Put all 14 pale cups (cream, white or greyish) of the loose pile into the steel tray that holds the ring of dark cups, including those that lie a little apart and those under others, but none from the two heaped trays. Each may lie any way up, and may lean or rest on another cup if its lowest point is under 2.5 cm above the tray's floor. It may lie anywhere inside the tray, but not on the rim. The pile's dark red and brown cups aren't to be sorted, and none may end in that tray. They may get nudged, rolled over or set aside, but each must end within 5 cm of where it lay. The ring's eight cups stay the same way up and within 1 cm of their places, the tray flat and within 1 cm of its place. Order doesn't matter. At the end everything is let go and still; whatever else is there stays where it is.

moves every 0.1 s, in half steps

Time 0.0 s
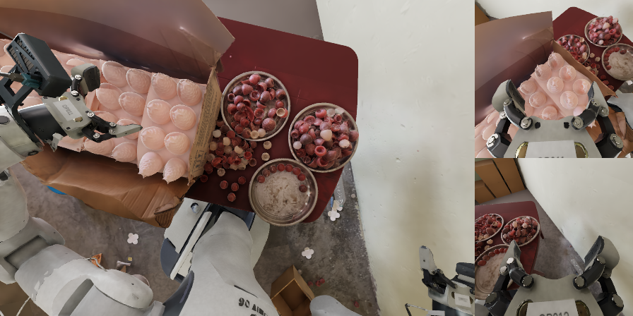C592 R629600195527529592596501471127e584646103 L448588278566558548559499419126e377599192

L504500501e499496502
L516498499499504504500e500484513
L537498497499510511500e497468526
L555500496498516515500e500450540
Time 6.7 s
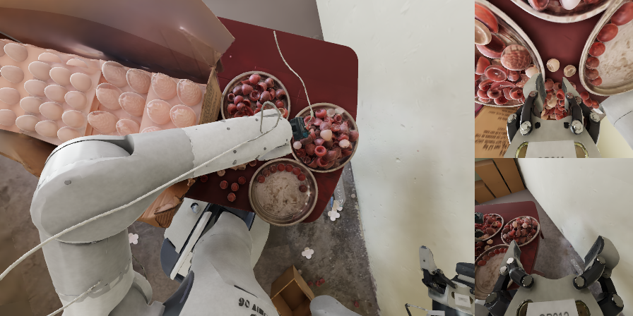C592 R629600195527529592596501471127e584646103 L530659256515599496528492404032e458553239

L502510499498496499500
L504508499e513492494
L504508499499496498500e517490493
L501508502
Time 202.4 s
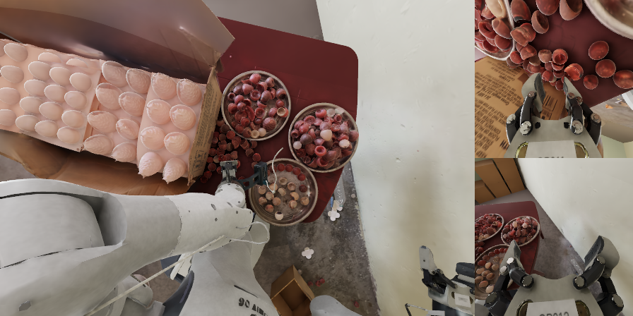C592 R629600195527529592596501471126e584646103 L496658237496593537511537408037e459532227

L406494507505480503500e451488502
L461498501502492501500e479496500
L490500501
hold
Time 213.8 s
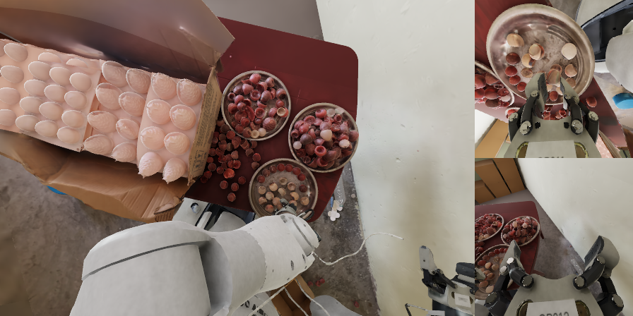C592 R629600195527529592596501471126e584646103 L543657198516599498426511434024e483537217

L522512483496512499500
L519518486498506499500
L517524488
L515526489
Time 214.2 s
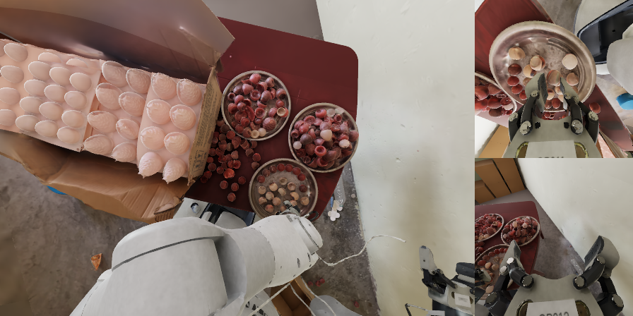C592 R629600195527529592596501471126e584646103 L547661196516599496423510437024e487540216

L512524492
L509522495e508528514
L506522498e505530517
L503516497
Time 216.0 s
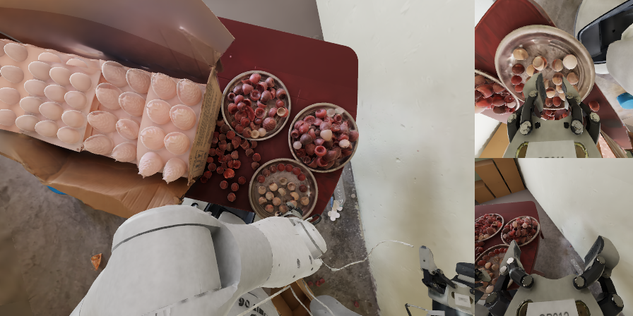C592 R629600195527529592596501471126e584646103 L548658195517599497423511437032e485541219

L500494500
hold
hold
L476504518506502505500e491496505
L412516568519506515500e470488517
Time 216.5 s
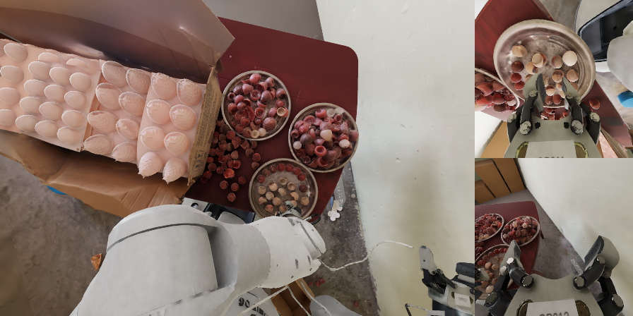C592 R629600195527529592596501471126e584646103 L546657196516599499423512438032e484540219

L337524618535510527500e442478530
L287518633544514535500e424474533
L284506609540514534500e419476531
L317496572528512529500e428482524
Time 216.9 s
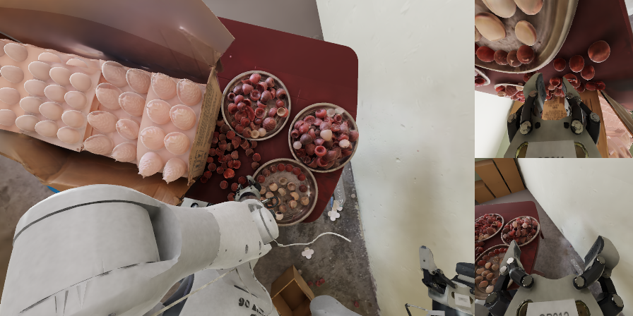C592 R629600195527529592596501471126e584646103 L505660223495596529414510451032e470536225

L381494536516508518500e450488515
L447496512506504507500e477494507
L488500502
hold
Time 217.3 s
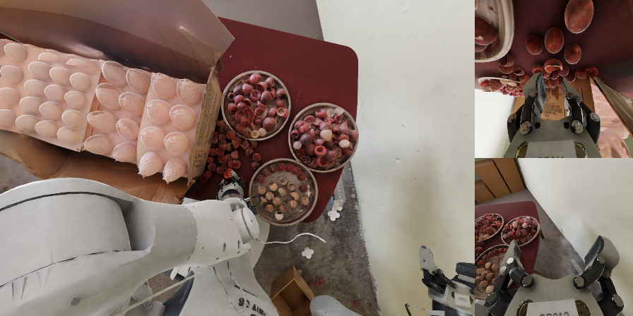C592 R629600195527529592596501471126e584646103 L495659226491594534412508454032e464535227

hold
hold
L501508502500498500523
L501516502500498500523
L501520502500500500515
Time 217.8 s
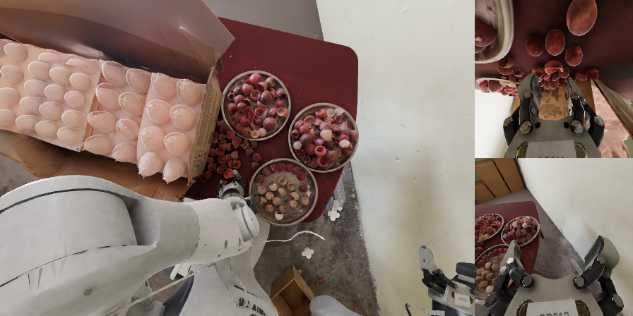C592 R629600195527529592596501471126e584646103 L495661226491594534412508453052e465535227

L501516502
L499514502
L499514504
L497514503
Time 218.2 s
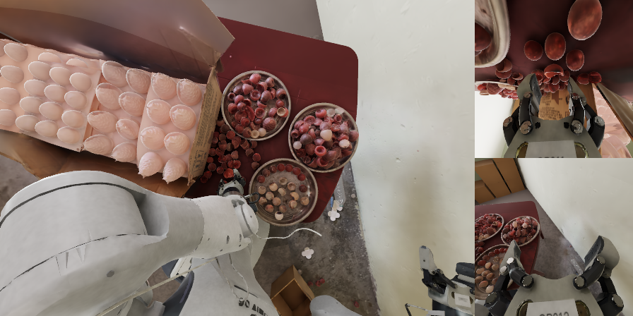C592 R629600195527529592596501471126e584646103 L495664227491594534412508453054e466538228

L499512502
L499510502
L499510504
L499510504
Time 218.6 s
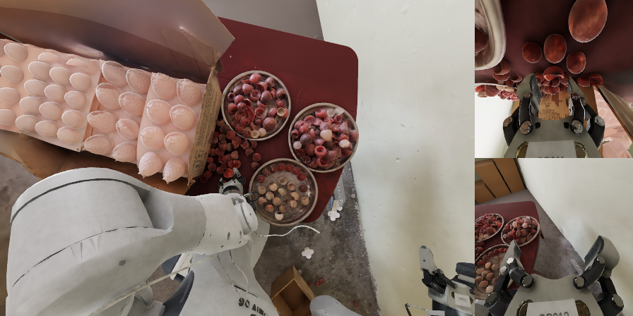C592 R629600195527529592596501471126e584646103 L495666227491594534412508453054e467539229

L499510502
L499510502
L499510502
L499510504
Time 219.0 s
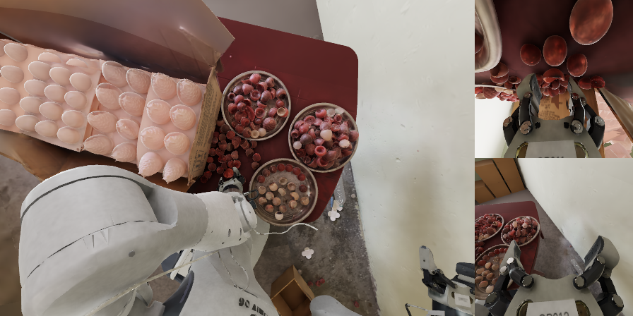C592 R629600195527529592596501471126e584646103 L494668228491594534412508453054e468541230

L499512504
L499512502
L499510502
L499506502
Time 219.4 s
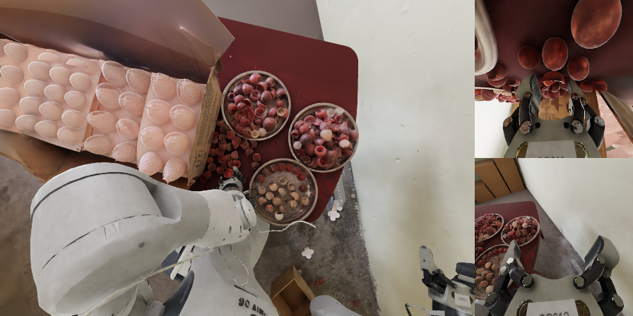C592 R629600195527529592596501471126e584646103 L494669228491594534412508453054e469542230

hold
hold
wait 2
L500500500500500500495
L500500500500500500495
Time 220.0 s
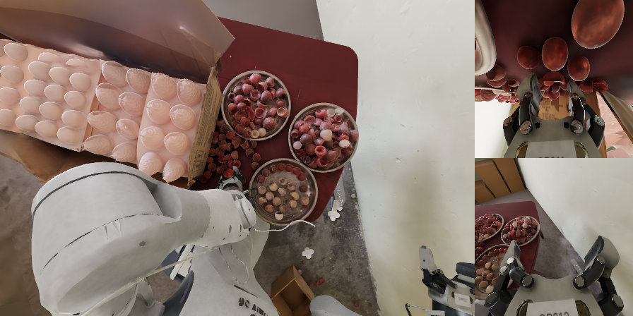C592 R629600195527529592596501471126e584646103 L494670229491594534412508453052e469542230

L500500500500500500495
L500500500500500500495
L500500500500500500495
L500500500500500500495
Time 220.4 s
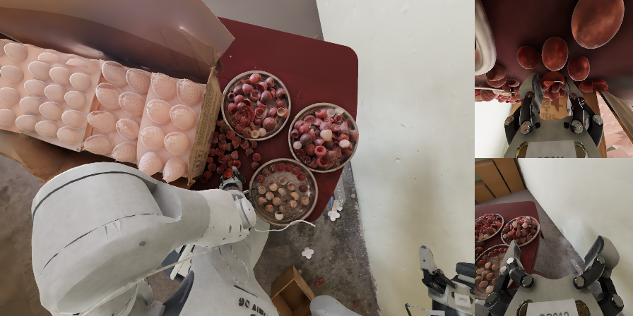C592 R629600195527529592596501471126e584646103 L494670229491594534412508453045e469542230

L500500500500500500495
L500500500500500500495
L500500500500500500495
L500500500500500500495
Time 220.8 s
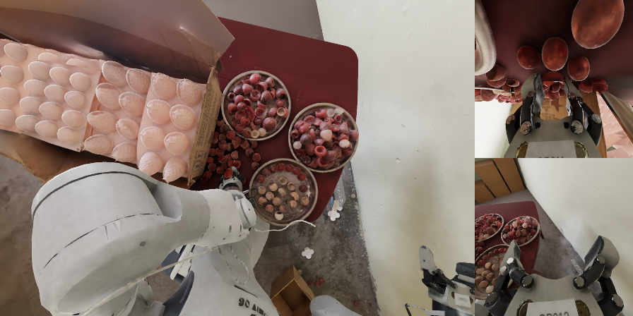C592 R629600195527529592596501471126e584646103 L494670229491594534412508453040e469542230

L500500500500500500495
L500500500500500500495
L500500500500500500495
L501488498500500500508
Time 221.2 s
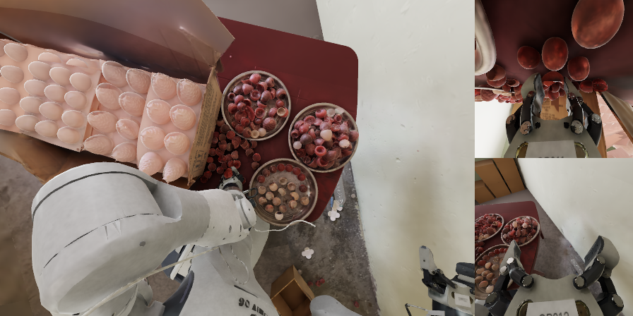C592 R629600195527529592596501471126e584646103 L494669229491594534412508453040e469542230

L503476495
L502470493
L503468495
L503468495
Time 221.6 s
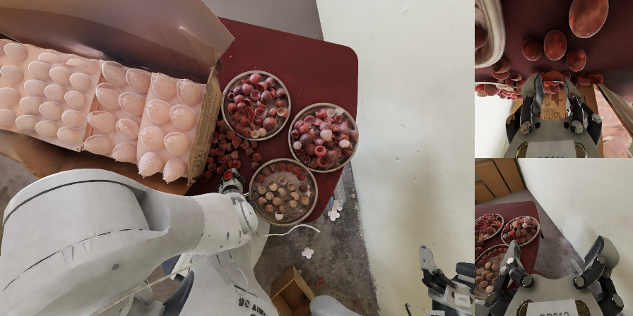C592 R629600195527529592596501471126e584646103 L494664228490594534412508453040e466538229

L503468495
L502468493
L501478496
L501490498
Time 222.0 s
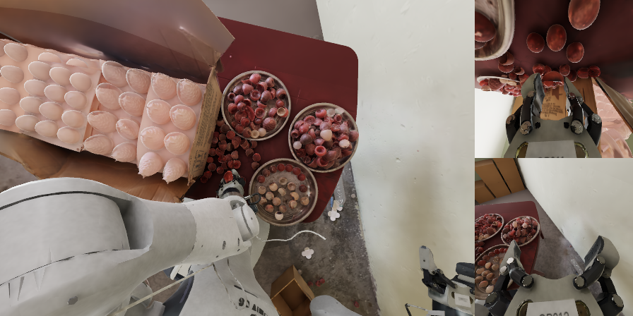C592 R629600195527529592596501471126e584646103 L495659227491594534412508453040e463534227

L499496498
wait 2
L491494505498490499500
L483490513496478495500
L486490517496480493500
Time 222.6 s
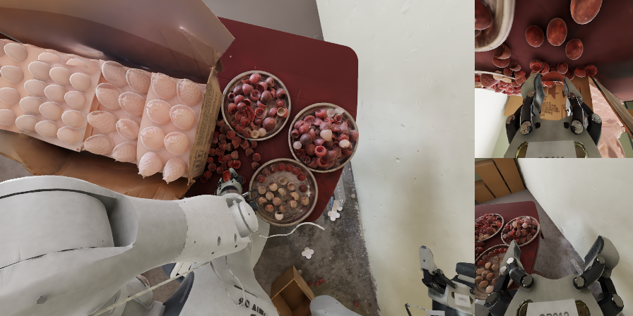C592 R629600195527529592596501471126e584646103 L493658228490594531417509446040e460533228

L486490517496480493500
L480488518496476493500
L484490515498480494500
L484492515498480492500
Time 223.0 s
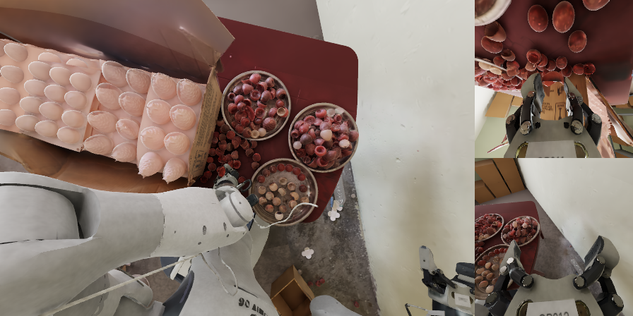C592 R629600195527529592596501471126e584646103 L490656231490596527426511434040e452532229

L480492518496476493500
L482492518496480495500
L485494519498480492500
L480494518497476490500
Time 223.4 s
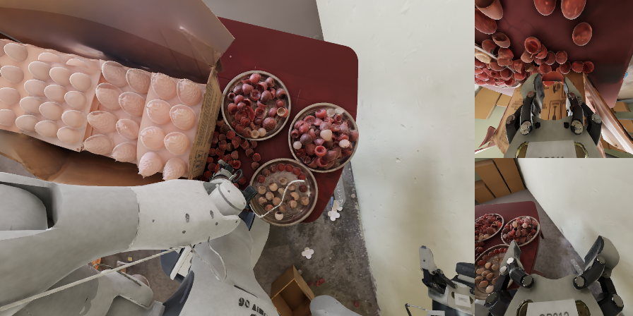C592 R629600195527529592596501471126e584646103 L487655235491597524437513423040e444532230

L482494516498480492500
L484500515496480495500
L480504518496476493500
L485502519498478492500
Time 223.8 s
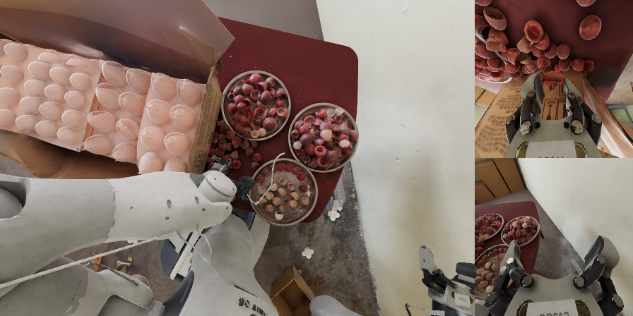C592 R629600195527529592596501471126e584646103 L483655238493598520450514414040e437533230

L488510514498478492500
L489520512496476493500
L488520508496480495500
L492522507499490498500
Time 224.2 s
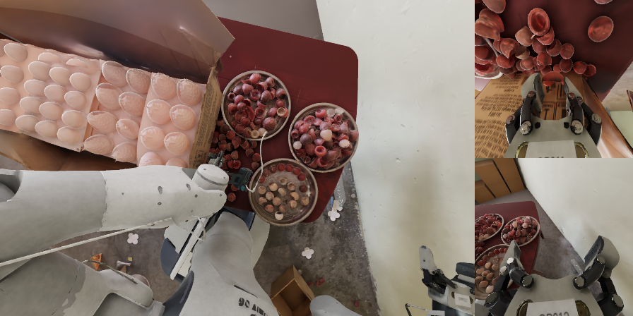C592 R629600195527529592596501471126e584646103 L481657239494598517462514408040e434535231

L495528504
L497524503
L496522501
L499524502
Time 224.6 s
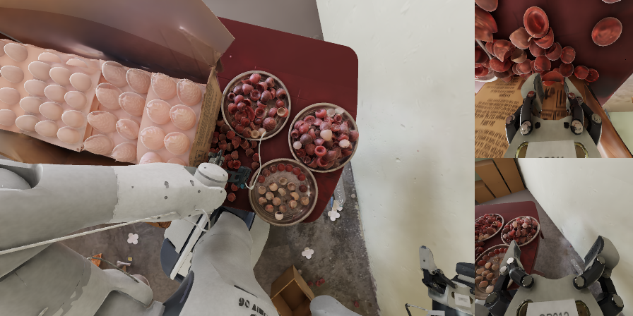C592 R629600195527529592596501471126e584646103 L481662240495598517464514408040e436538233

L498518501498500501514
L498506501500500500507
hold
hold
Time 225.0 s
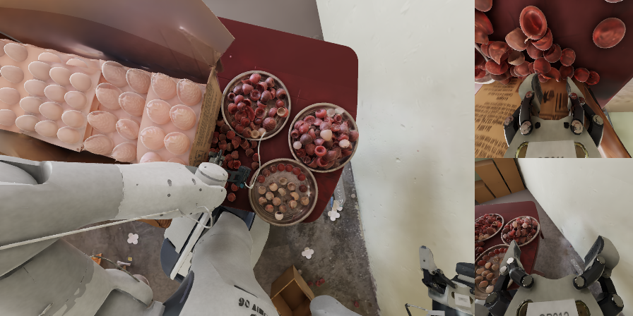C592 R629600195527529592596501471126e584646103 L481664240494598517464514408048e437539234

hold
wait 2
L500488500
L500476500
L502470499
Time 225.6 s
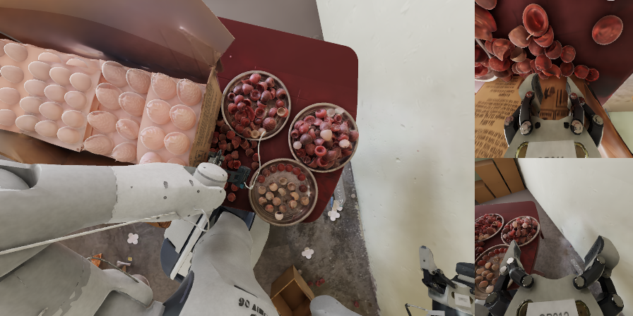C592 R629600195527529592596501471126e584646103 L481662240494598517464514408047e435538233

L502470499
L503470497
L503470497
L504468499
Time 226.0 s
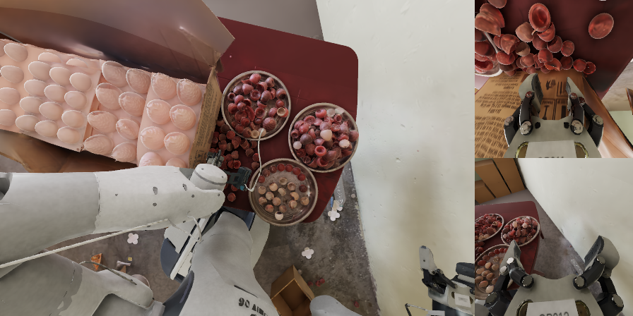C592 R629600195527529592596501471126e584646103 L481655240494598517464514408047e432534230

L502472499
L502472499
L501472498
L504470499
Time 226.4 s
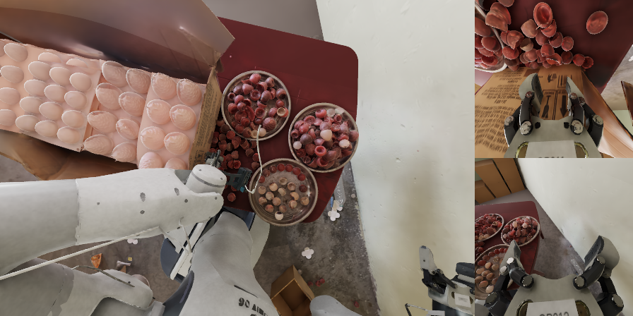C592 R629600195527529592596501471126e584646103 L481650240494598517464514408047e429532228

L503468497
L503468497
L502470499
L502470499
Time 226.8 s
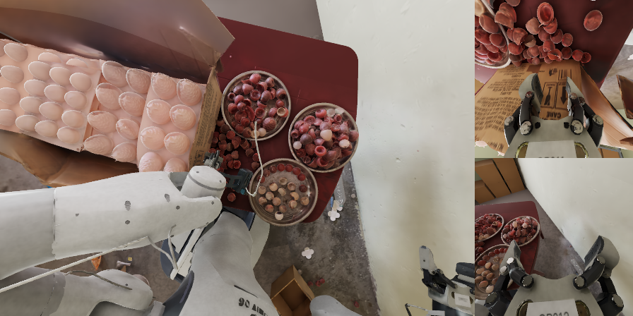C592 R629600195527529592596501471126e584646103 L481644240494598517464514408047e426530225

L502472499
L504484499
L504496499
hold
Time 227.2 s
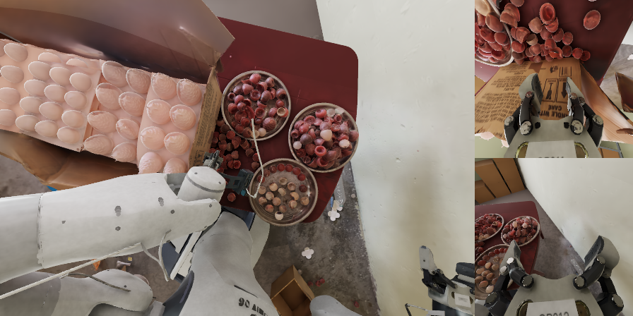C592 R629600195527529592596501471126e584646103 L481641240495598518464514408047e424528223

hold
hold
hold
hold
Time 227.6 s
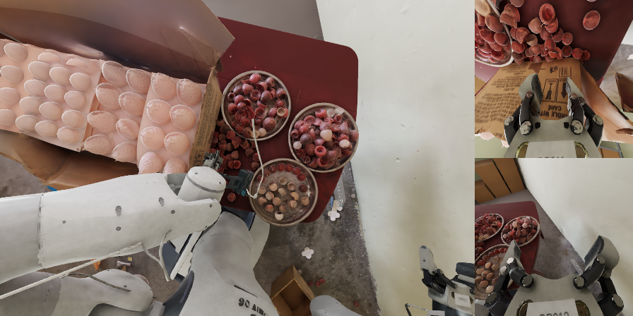C592 R629600195527529592596501471126e584646103 L481641239494598517464514408047e425529223

hold
hold
hold
hold
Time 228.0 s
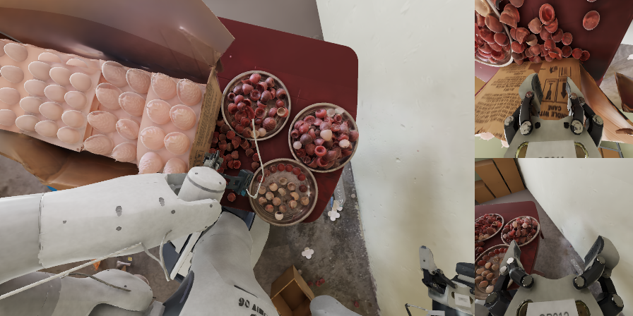C592 R629600195527529592596501471126e584646103 L481641239494598517464514408047e425529223

hold
hold
hold
hold
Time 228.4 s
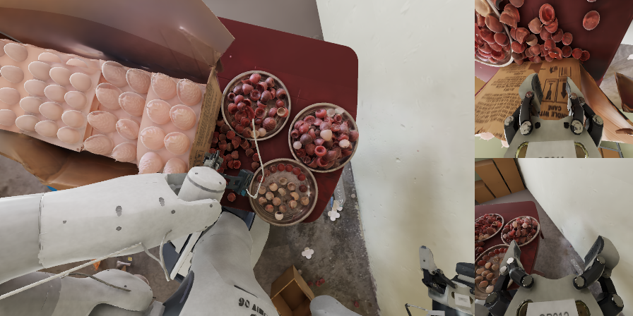C592 R629600195527529592596501471126e584646103 L481641239494598517464514408047e425529223

done
